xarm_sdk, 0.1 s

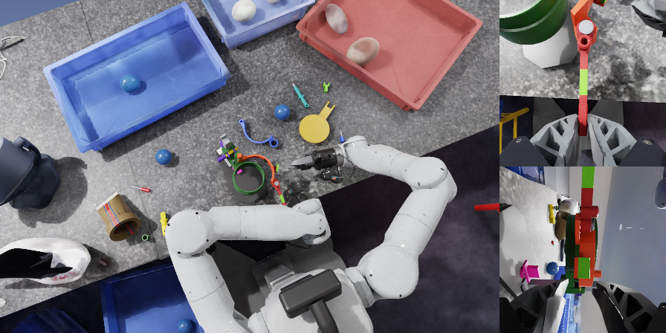R 393 -175 150, 22 98 3, -2 -3 100, 30. L 253 -93 167, 27 2 -96, -3 -100 -3, 8. Camera 191 77 1257, 22 -10 -97, -41 -91 0
right.set_servo_cartesian([393.4, -175.1, 150.4, 88.3, 1.0, 167.4])
right.set_gripper_position(323)
left.set_servo_cartesian([252.7, -93.0, 167.4, -178.4, -15.6, -2.2])
left.set_gripper_position(84)

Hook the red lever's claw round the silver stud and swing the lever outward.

right.set_servo_cartesian([394.4, -177.7, 150.5, 88.3, 1.0, 166.8])
right.set_gripper_position(318)
left.set_servo_cartesian([249.8, -80.6, 167.4, -178.4, -15.6, -5.1])
left.set_gripper_position(0)
